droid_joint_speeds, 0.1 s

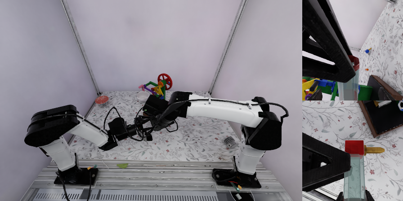R joints 74 107 101 -65 19 42, 187 -17 202, 42 20 -88, 44 -90 0, 24. L joints -58 99 28 69 7 72, 212 13 182, 41 -91 0, -27 -12 -96, 68. Camera -176 4 666, 77 2 -64, 1 -100 -2

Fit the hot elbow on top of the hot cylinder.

[-0.01, 0.02, 0.01, -0.01, -0.01, -0.03, 1.00, 0.01, -0.01, -0.02, 0.00, 0.01, 0.00, 0.27]
